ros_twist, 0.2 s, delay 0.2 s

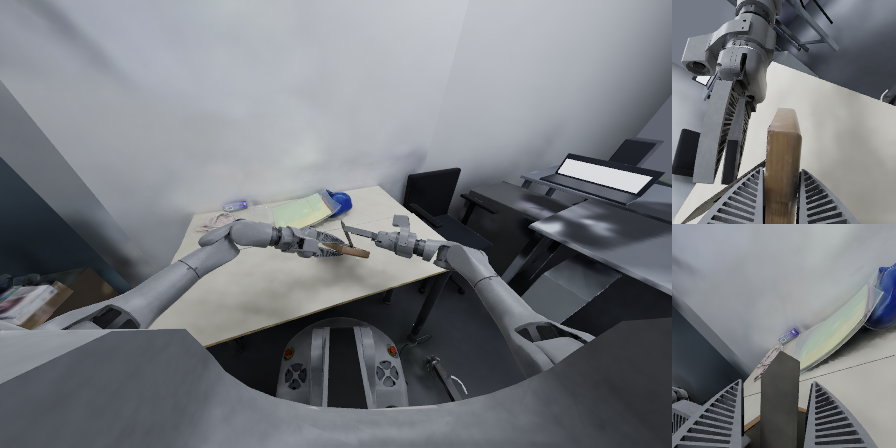R 365 -45 152, 52 85 -10, 60 -45 -67, 63. L 298 4 124, 33 -80 -50, -61 22 -76, 33. Base. Camera -233 25 617, 81 -1 -59, -2 -100 -1

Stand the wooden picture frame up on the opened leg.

right_twist: {linear: {x: -0.047, y: -0.128, z: 0.027}, angular: {x: -0.28, y: -0.08, z: 0.00}}
right_gripper: {position: 0.065}
left_twist: {linear: {x: -0.002, y: -0.003, z: 0.029}, angular: {x: -0.23, y: 0.36, z: 0.09}}
left_gripper: {position: 0.000}
cmd_vel: {linear: {x: 0.000, y: 0.000}, angular: {z: 0.00}}
